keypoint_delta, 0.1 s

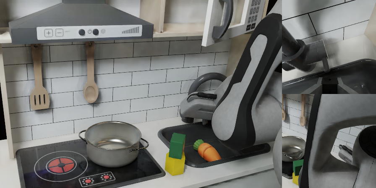R 204 384 764, -24 78 57, 97 17 17, 0. Camera 460, 2 38 92, 100 -6 0

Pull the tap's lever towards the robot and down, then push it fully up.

R500501502499499502499499501
